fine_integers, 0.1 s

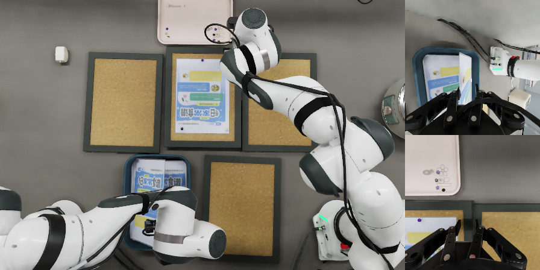R 616 -150 54, -1 0 -100, -2 -100 0, 42. L 16 159 172, 1 58 -82, 0 82 58, 40. Camera 209 -1 1267, 9 0 -100, 0 -100 0
61567,-15028,5414,31402,-252,-121,4242,1583,15892,17157,6,29886,9474,3994

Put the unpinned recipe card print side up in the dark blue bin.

61556,-15034,5426,31399,-258,-146,4162,1677,15624,17425,1,29894,9426,4018
